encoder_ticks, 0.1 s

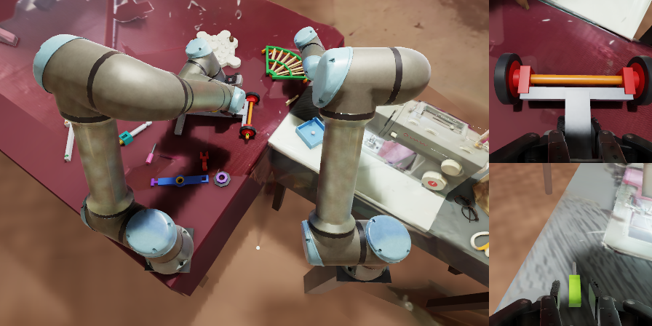R joints 92 -53 92 -118 -125 -70, 615 -303 30, -15 -58 -80, -97 24 1, 35. L joints 66 -68 114 -143 -109 -110, 525 117 40, -4 -34 -94, -100 8 2, 29. Camera -198 44 975, 47 3 -88, 3 -100 -1
3093,1444,3093,704,623,1247,35,2800,1278,3348,419,807,796,29

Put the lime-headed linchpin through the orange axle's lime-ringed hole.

3087,1449,3103,685,621,1239,35,2800,1278,3348,419,807,796,0
